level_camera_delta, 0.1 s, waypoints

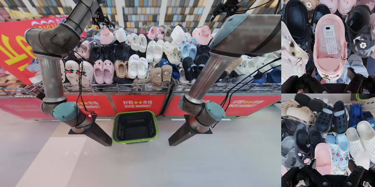R 615 71 864, -5 91 42, -100 -5 -2, 88. L -370 139 1039, 0 90 44, -100 0 -1, 88. Camera 1399, 0 73 68, 100 0 0

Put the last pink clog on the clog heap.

R500500499500500500500 L501467472496500500501
